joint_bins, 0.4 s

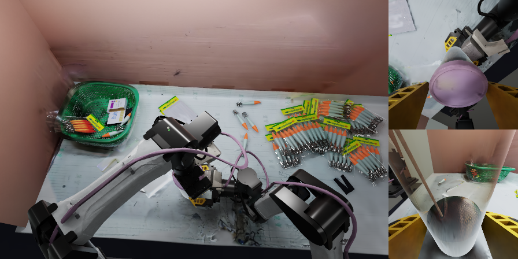R joints 40 125 39 75 -45 -11, 262 58 57, 9 99 -14, 100 -8 6, 83. L joints -43 101 101 -83 -1 7, 254 77 196, 9 -6 -99, -77 -64 -3, 94. Camera 42 46 804, 50 3 -86, 5 -100 0

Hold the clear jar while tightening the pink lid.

127 128 128 128 127 128 179 130 95 82 179 133 130 255
